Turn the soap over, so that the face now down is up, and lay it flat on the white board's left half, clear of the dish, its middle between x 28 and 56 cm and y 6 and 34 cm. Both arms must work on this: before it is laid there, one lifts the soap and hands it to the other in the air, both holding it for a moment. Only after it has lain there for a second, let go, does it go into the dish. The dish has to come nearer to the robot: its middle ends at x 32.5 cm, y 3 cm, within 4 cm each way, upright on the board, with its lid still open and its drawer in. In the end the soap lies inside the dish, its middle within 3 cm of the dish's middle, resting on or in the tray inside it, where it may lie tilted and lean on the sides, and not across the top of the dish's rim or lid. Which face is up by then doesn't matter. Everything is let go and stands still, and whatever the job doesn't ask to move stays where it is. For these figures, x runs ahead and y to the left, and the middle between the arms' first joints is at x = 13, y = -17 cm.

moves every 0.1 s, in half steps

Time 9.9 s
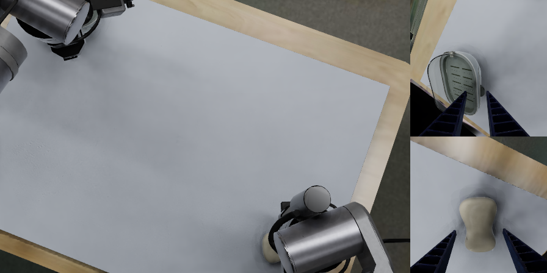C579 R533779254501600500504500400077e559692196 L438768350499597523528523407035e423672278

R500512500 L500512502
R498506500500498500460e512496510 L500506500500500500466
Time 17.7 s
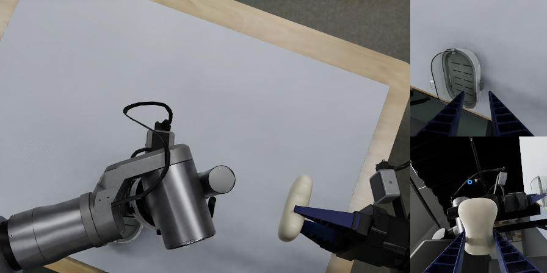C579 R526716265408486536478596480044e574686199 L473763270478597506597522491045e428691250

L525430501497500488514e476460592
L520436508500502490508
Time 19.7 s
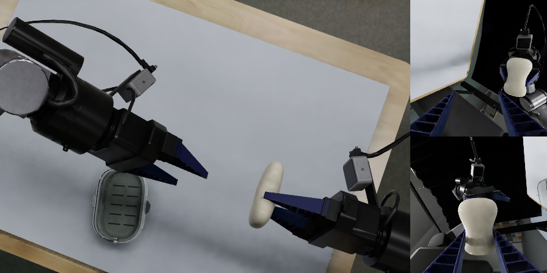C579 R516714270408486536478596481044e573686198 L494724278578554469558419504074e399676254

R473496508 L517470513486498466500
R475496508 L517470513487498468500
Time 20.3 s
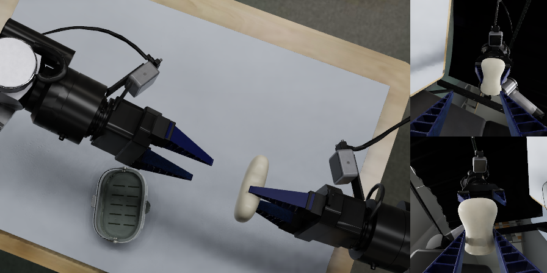C579 R511713271408486535478596482044e572687199 L498718280589530465537408514079e405681253

R492500500 L508486506495498487500
R494500499 L506488507495498489500
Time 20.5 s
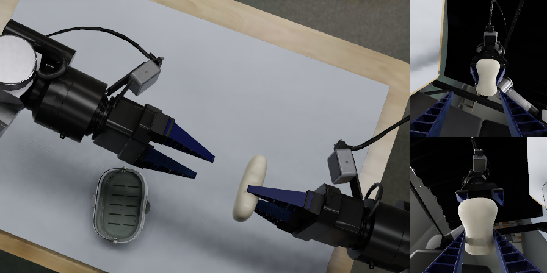C579 R511713272408486535478596482044e571687199 L499716280590524465531406516079e407682253

L507488505495500489500
L508488506495500487500
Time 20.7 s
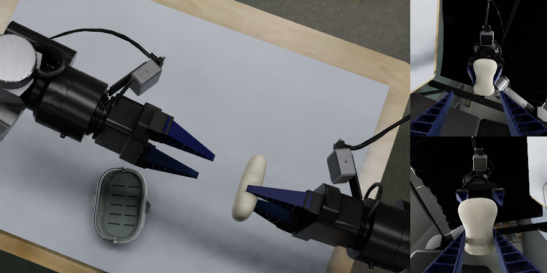C579 R510713272408486535478596482044e571687199 L499715281591520464527405517079e408683254

L508486506495500487500
L505490505496500491500
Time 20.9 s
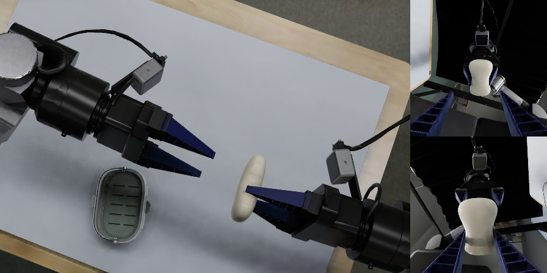C579 R510713272408486535478596482044e571687199 L500714281592516464524405519079e409683254

L505494503
L502496502
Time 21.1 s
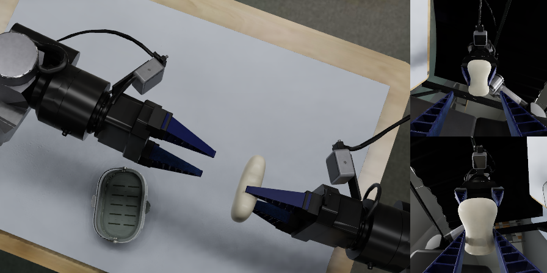C579 R510713271408486535478596481044e571687199 L500714281592514464522404519079e410683254

L502496502
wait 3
L525498492
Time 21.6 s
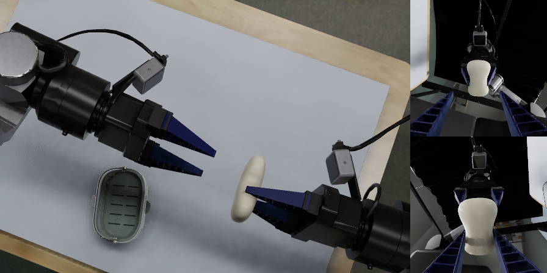C579 R510713271408486535478596481044e571687198 L501713281592514464522404520079e410684254

L547500483502498500500
L537502481
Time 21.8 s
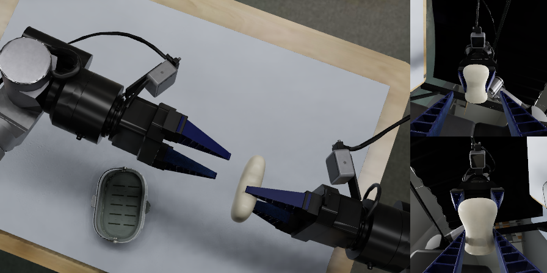C579 R510713271408486535478596481044e571687198 L506713280593514465521404519079e412685253

L527504484500500500494
L530508487500500502494
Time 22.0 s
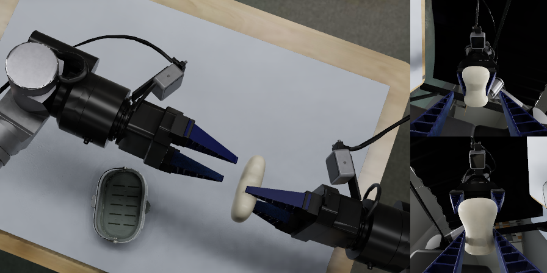C579 R510713271408486535478596481044e571687198 L508714279593514465522404519075e413686253

L531504485
L524502488
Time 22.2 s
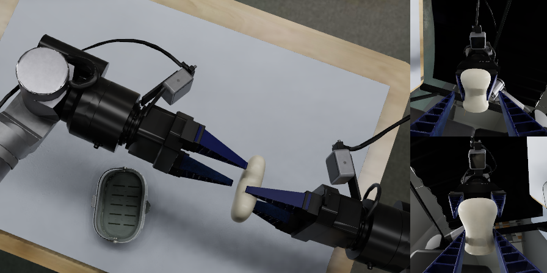C579 R510713271408486535478596481044e571687198 L511714277593514465522404519074e414686252

L519502492
L517502492
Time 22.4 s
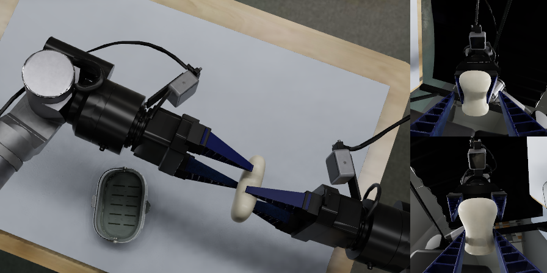C579 R510713271408486535478596481044e571687198 L513714277593514465522404519074e415687252

L515502493
L515504493
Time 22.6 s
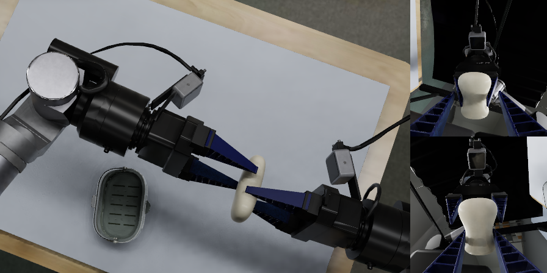C579 R510713271408486535478596481044e571687198 L514714276593514465522404519074e416687252

L513504495
L513504495
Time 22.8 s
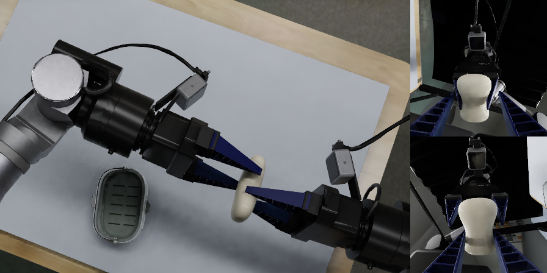C579 R510713271408486535478596481044e571687198 L516714275593514465522404519074e416687252

L509504496
L505502497500500500460
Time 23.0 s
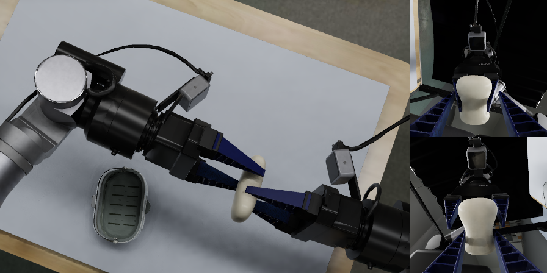C579 R510713271408486535478596481044e571687198 L516714275593514465522404519074e417687252

L502502498500500500460
L500502498500500500471
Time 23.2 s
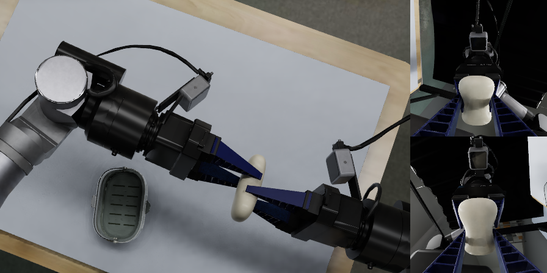C579 R510713272408485535477596482044e571687198 L516715275592515465522404518047e417688251

L502498500500500500485
L502498500500500500485
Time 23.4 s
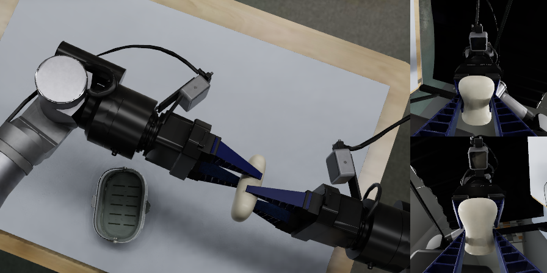C579 R510713272408485535477596482044e571687198 L516715275592515465522404518047e417688251

L500500498500500500485
L500500498
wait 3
R500502500500500500528
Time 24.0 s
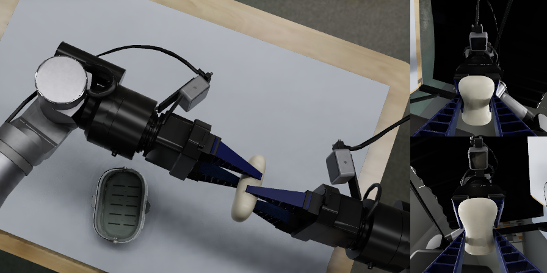C579 R510713272408485535478596482044e571687198 L516715275593515465522404518047e417688251

R500502500500500500528
R502498502500502500519
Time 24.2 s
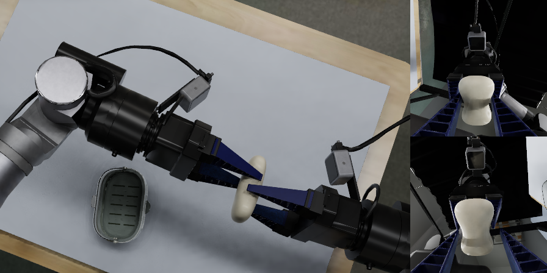C579 R510714271407486535478596481069e571687198 L517715275592515465522404518047e417688251

R502496502
R502496502
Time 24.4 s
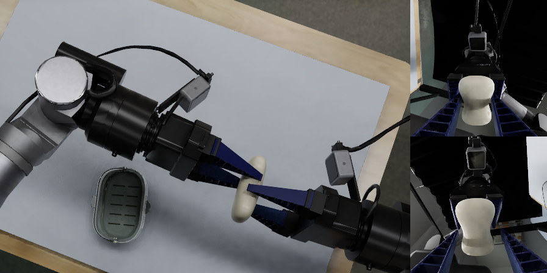C579 R510714271408486535478596482070e571687198 L517715275592515465522404518047e417688251

hold
hold
R523502493 L476496512
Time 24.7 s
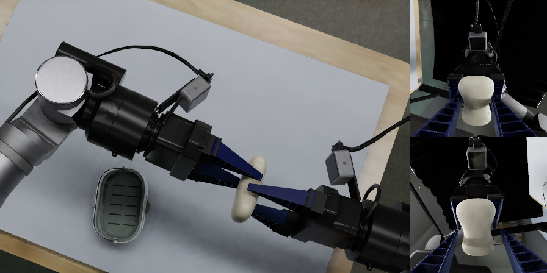C579 R511713271408486535478596482070e572687198 L516714275592514464522404518047e416687251

R542506484 L451492519
R557512481498500500507 L434506527502498508490
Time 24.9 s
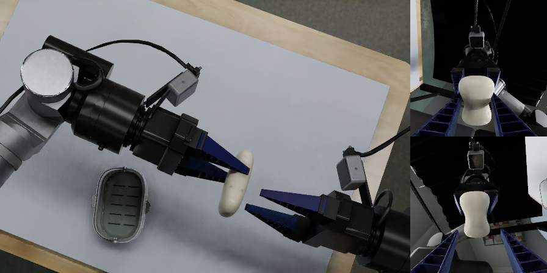C579 R515714269408485535478596481071e573686198 L511714277592515465523404518047e414686252

R561510480500500500507 L432516528505498515490
R556510483 L440516526505500515490
